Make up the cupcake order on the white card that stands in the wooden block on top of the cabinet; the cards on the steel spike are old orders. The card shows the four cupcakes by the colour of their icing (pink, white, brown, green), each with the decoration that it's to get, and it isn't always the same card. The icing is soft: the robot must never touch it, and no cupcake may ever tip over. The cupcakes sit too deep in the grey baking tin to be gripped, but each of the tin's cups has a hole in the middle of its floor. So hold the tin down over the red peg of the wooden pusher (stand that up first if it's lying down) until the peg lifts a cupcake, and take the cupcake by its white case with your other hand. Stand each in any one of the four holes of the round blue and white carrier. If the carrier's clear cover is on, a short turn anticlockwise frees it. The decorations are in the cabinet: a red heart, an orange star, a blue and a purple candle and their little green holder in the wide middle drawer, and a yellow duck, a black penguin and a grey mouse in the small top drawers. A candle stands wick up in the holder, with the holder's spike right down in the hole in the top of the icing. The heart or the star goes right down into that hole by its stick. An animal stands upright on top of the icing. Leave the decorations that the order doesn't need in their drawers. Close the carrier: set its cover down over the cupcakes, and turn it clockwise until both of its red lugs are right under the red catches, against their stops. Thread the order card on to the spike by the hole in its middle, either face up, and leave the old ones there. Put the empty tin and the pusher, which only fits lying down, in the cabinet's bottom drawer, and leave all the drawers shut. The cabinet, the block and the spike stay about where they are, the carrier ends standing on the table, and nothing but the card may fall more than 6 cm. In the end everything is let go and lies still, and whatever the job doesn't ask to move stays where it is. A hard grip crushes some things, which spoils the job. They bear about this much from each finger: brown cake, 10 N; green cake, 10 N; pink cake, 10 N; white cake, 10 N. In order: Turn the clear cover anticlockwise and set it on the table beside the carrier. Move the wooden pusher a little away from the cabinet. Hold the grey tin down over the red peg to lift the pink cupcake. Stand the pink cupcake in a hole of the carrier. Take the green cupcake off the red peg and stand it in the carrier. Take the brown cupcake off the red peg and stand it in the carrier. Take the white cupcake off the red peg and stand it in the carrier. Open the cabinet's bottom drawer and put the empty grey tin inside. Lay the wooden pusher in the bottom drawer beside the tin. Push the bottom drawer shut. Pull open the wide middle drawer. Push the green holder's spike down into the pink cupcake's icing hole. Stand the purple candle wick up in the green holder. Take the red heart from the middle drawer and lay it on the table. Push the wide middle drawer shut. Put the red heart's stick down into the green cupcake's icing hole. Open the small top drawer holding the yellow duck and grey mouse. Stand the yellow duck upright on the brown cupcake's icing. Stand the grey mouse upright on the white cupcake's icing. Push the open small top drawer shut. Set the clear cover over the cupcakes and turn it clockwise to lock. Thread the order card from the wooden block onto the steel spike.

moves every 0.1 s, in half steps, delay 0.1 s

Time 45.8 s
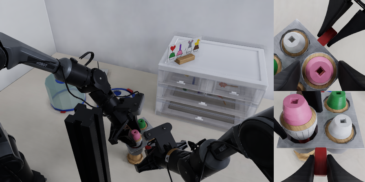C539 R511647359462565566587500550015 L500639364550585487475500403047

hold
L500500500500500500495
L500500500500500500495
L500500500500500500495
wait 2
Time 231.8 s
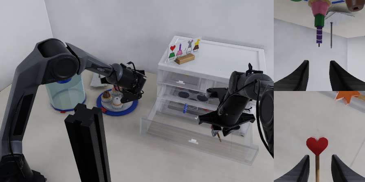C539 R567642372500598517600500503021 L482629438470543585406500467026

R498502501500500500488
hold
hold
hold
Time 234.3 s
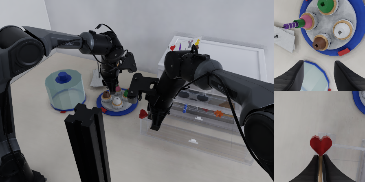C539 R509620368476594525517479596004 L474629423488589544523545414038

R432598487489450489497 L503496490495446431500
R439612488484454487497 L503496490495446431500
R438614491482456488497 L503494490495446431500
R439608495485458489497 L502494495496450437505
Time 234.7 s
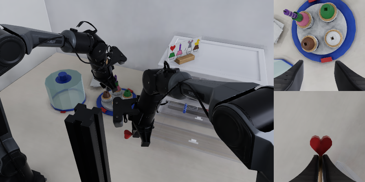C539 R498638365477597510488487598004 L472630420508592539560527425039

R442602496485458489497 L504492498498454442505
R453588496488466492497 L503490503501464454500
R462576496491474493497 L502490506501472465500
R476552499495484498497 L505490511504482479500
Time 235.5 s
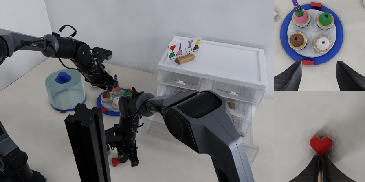C539 R488664362485599492462501592004 L472630417526588540583501444043

R495498509 L503492514504496494500
R494498507 L502494510503496497500
R494498507 L500496506
R494498507 L502496504
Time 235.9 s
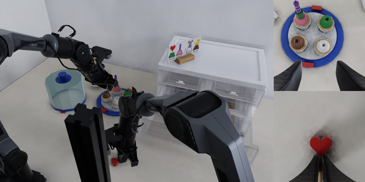C539 R488664362485599493461501592004 L472629418527587541584500445043

R496498506 L502496504
R498498505 L502498504
R499500503 L502498504
L502498504
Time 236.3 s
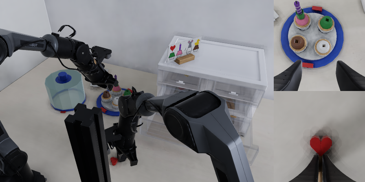C539 R487664363484598493461500592004 L472629418527587542584500446043

hold
hold
hold
hold
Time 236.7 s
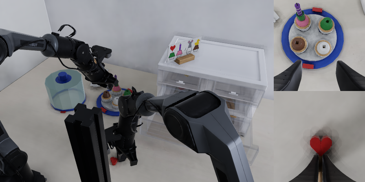C539 R487664363484598493461500592004 L472629418527587542584500446043

hold
R502500499500502500528
R502500499500502500528
R502500499500500500519
hold
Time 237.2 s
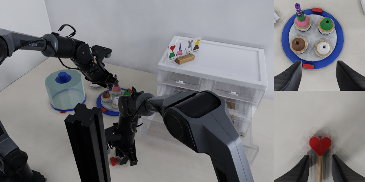C539 R487664363484598494461500592030 L472629418527587542584500446043

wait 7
R496480500
R491460499
R474438494503504507500
R460418486506508515500
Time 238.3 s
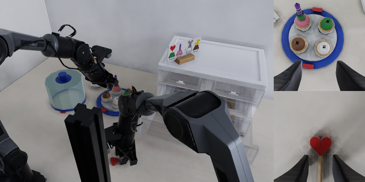C539 R487663363483598493462500592030 L472629418527587542584500446043

R452410483511522526500
R450414477510532535500
R468416491511548543494
R488416507513560547494
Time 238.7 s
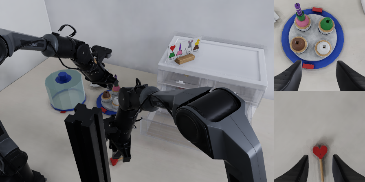C539 R481650359471596500473492596030 L472629418527587542584500446043

R512416519513570547493
R530418526512574545500
R546422529511576543495
R559426528512578540500
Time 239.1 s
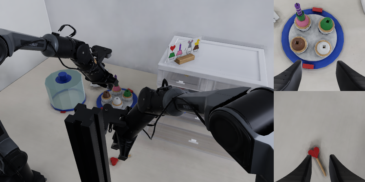C539 R485639361453586520513485598021 L472629418527587542584500446043

R575434525512578539495
R588440520513580536500
R603452514511580532494
R613458507510582529500
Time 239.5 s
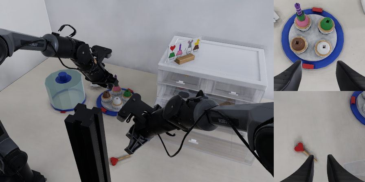C539 R498630363452575546556486581015 L472629418527587542584500446043

R625468498509582527500
R631474492511582526500
R637480480512580525500
R638484473514578524500
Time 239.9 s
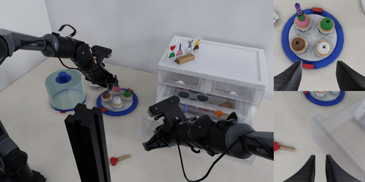C539 R519627361469567567588494547013 L472629418527587542584500446043

R634492464514578523494
R632498459514574518494
R609518466509570511493
R586532478504568505500
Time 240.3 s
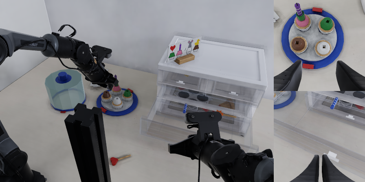C539 R542628354495561579600502505002 L472629418527587542584500446043

R546544503498560501500
R522554521492554497500
R508542540492538497500
R502524553497524497500
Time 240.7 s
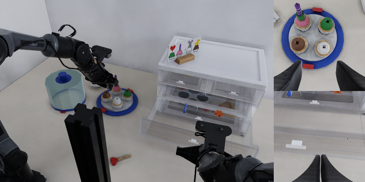C539 R551638352522564573596500471000 L472629418527587542584500446043

R509504570502512499500
R517496579504506500500
R525490592
R527488602
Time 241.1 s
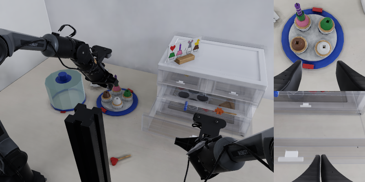C539 R554641362529566570593498463000 L472629418527587542584500446043

R528488605
R527488608
R528486605504496498500
R527486603504494498500
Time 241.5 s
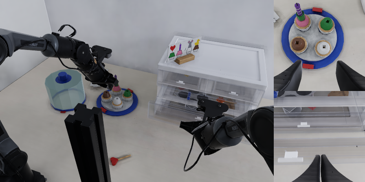C539 R560641377529566569592500461000 L472629418527587542584500446043

R524486594504494498500
R521486587504494498500
R515486574504494498500
R511486563
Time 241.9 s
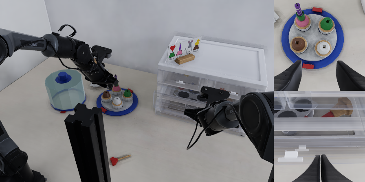C539 R565641390529566570593499462000 L472629418527587542584500446043

R505488548
R501488539
R498488527
R495488519
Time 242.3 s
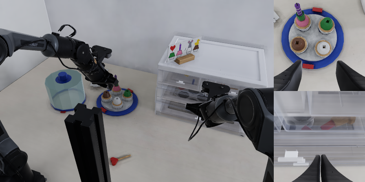C539 R567641396529565570593499463000 L472629418527587542584500446043

R493488516
R493488516
R493488516
R493488516
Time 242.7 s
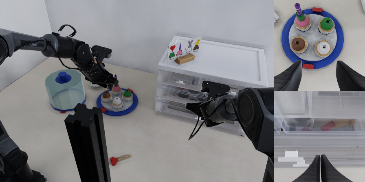C539 R567640396529565570593499463000 L472629418527587542584500446043

R495490513
R497492508
R498496505
R499498503
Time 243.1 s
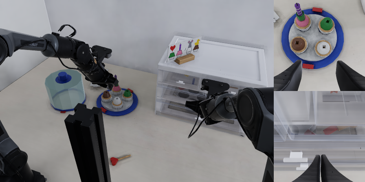C539 R566639398528565571593500464000 L472629418527587542584500446043

hold
hold
R502500504
R503500507
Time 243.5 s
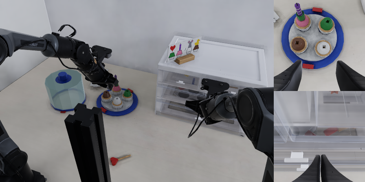C539 R566639398528565571593500464000 L472629418527587542584500446043

R505500511
R505500511
R504500509
R500500500
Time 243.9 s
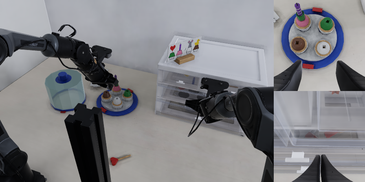C539 R566639399527564571594499465000 L472629418527587542584500446043

R500500500
hold
hold
R496494484 L526520470501512497500
R490486470 L551540440503522497500
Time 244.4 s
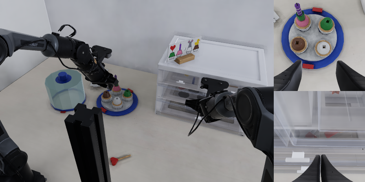C539 R566639400527565571594499465000 L472629418527587542584500446043

R487484462 L566556412505530496496
R487484462 L570560398506534493500
R493492473 L562556392506534493494
R497496482 L555550391507534491500
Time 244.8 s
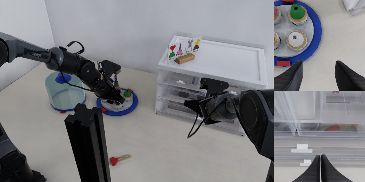C539 R564637396527564572594500465000 L482638405535585539574500433039

R502498488 L542548386507534491495
R502500488 L534546382507536491500
R502500488 L522542379507536491500
R502498488 L512538376506536489500
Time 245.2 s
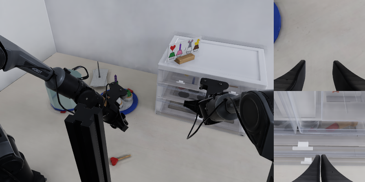C539 R564637395527564572594500465000 L489647386545583533559500419034

R501498493 L501530387504532490495
R500500496 L495524398504530490495
L493516425503522492500
L492510445503516492500
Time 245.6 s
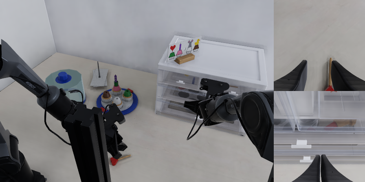C539 R564636394528564571593500464000 L489653368554581525542500409030

L494502470502508495500
L497500486
L496500495
L496498495
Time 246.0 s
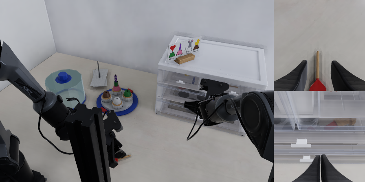C539 R564636394528564571593500464000 L489654363557579523538500408030

L494500496
L494500496
L495500498
hold
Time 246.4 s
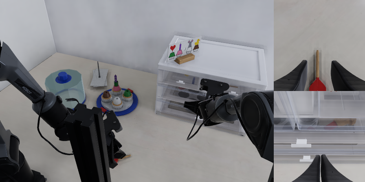C539 R564636394528564571593500464000 L488654363557579523538500407030

hold
hold
hold
L502506499
L503512501
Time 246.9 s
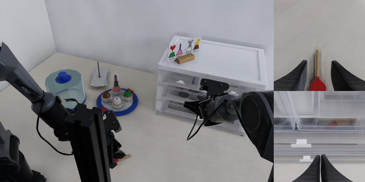C539 R564636394528564571593500464000 L488654363557579523538500407030

L503514501
L501520502
L501522502
L499522503
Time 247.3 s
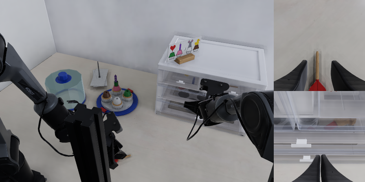C539 R564636394528564571593500464000 L489655363558578524538500407030

L499522503499498503500
L501522502
L501520502
L501520502
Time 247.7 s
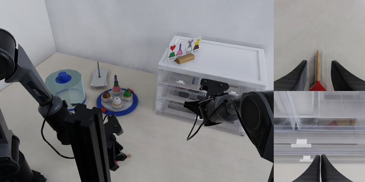C539 R564636394528564571593500464000 L489658363557578524539500408030

L503520501
L503520501
L503520501
L503520501
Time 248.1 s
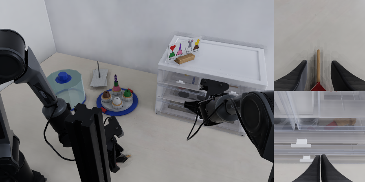C539 R564636394528564571593500464000 L489660363557578524539500408030

L503516501
L503516501
L503516501
L501516502
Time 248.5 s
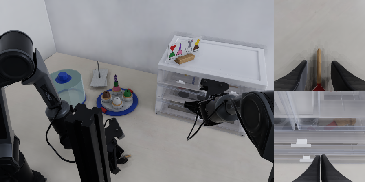C539 R564636394528564571593500464000 L490662364557578524539500408030

L503514501
L502512499
L500510500
L500508500
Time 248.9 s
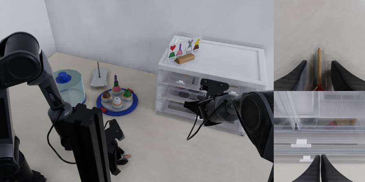C539 R564636394528564571593500464000 L490664364557578524539501408030

L500508500
L500508500
L500506500
L500500500500500500500
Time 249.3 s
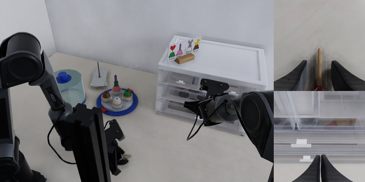C539 R564636394528564571593500464000 L490664364557578525539501408030

hold
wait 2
L500500500500500500470
L500500500500500500470
L500500500500500500485
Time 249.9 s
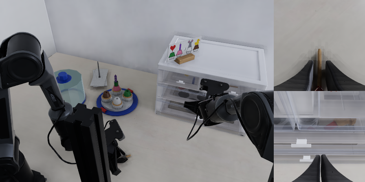C539 R564636394528564571593500464000 L490664364558578525539501408009

hold
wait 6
L497472499
L493444499
L490432508504508509496
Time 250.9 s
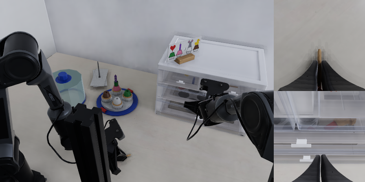C539 R564636394528564571593500464000 L490661364558578525539500408004

L489434522509514516496
L489452546518526529496
L490464565527536539496
L490476580531546548496
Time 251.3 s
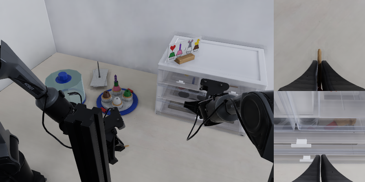C539 R564636394528564571593500464000 L488653368552582524530508405004

L489480589532550552496
L492482590531554554496
L491486588529552555496
L494482591530552557496
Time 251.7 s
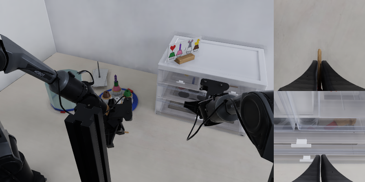C539 R564636394528564571593500464000 L488649382535590527497530405004

L497478592532552558496
L502474594533552560496
L502472594535552559496
L502470594535552559496
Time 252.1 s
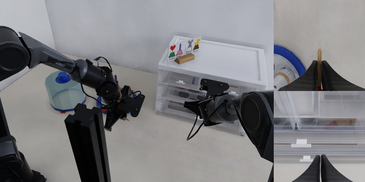C539 R564636394528564571593500464000 L489647397516592535458538418004

L502468594535552559496
L505466595535554559496
L506464595535554559496
L506464595535552559496
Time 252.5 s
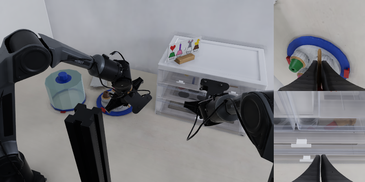C539 R564636394528564571593500464000 L491643412501587550425534443004

L506462595535552559496
L505466591534548557496
L504468589534546555496
L498480574526536543496
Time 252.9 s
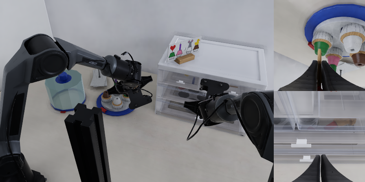C539 R564636394528564571593500464000 L494639426494575566404515475004

L493490561520526533496
L489498541515514520496
L492504527508508510496
L495504515505502502496
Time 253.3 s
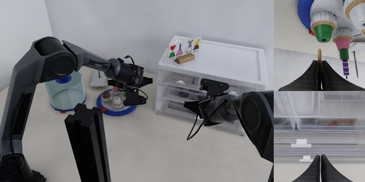C539 R564636394528564571593500464000 L493639435492567574400499490004

L497504508
L495502504
L495500504
L495498504
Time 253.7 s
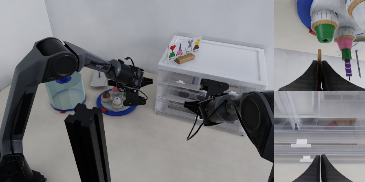C539 R564636394528564571593500464000 L493640436492566575400499491004

L495498504
L495496504
L494496502
L496498502
hold
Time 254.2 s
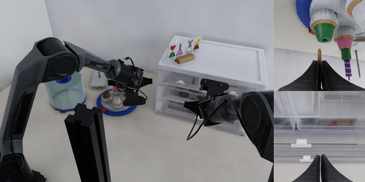C539 R564636394528564571593500464000 L493640436492566575400498491004

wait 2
L496502502
L495508504
L495510504
L495512504
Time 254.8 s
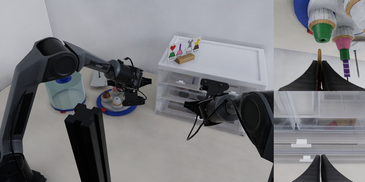C539 R564636394528564571593500464000 L492640437492565575400498490004

L494516502
L494516502
L496514502
L498508501
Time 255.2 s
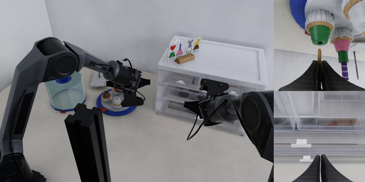C539 R564636394528564571593500464000 L491642437492565575400499490004

L500506500
L500506500
L502506499
L502504499
L502504499
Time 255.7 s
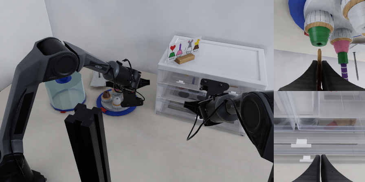C539 R564636394528564571593500464000 L491642437492565575400499490004

hold
hold
hold
hold
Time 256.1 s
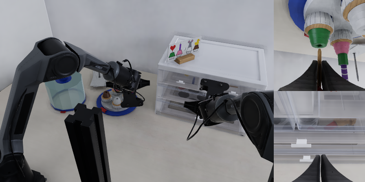C539 R564636394528564571593500464000 L491643437492565575400498490004

hold
L500504500
L500506500
L502510499
L500510500
L500512500
L500514500
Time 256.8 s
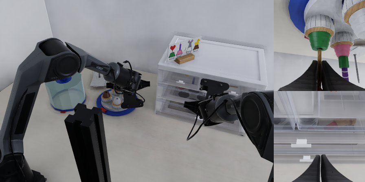C539 R564636394528564571593500464000 L491644437492566575400498491004

L500516500
L500518500
L499516498
L499512498
